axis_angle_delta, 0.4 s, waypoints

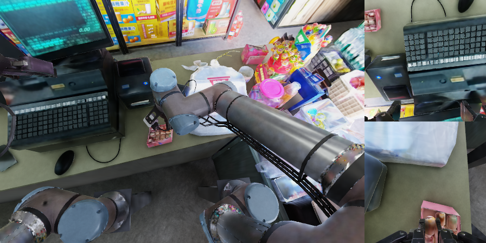R 351 12 116, -1 0 -100, -100 -9 1, 17. L 376 343 438, 51 0 -86, 0 100 1, 87. Camera 74 1 766, 39 -8 -92, -9 -99 5

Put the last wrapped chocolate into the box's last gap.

right position: 0.0 0.0 -1.1; rotation: 0.49 -0.17 0.85 0.1; gripper: 0.0
left gripper: 8.7
